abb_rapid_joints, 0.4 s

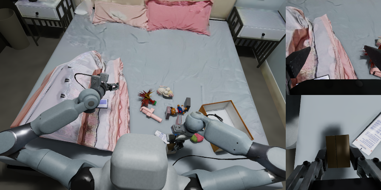R joints -104 -25 68 129 44 -33 -63, 255 -176 57, -16 25 -96, 97 21 -11, 40. L joints 112 21 -100 -123 -139 30 -56, 551 226 286, 82 -8 -57, -11 -99 -1, 101. Camera -95 -9 1115, 56 3 -83, 8 -100 2
T_ROB_R: MoveAbsJ [-103.7,-24.9,67.7,129.0,43.8,-32.8,-63.5], vmax, fine, tool0;
T_ROB_R: g_MoveTo 39.7;
T_ROB_L: MoveAbsJ [111.9,20.7,-99.9,-123.4,-138.9,29.9,-56.1], vmax, fine, tool0;
T_ROB_L: g_MoveTo 101.4;

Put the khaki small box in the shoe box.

T_ROB_R: MoveAbsJ [-86.9,-22.5,61.9,126.6,45.5,-33.5,-73.9], vmax, fine, tool0;
T_ROB_R: g_MoveTo 0.0;
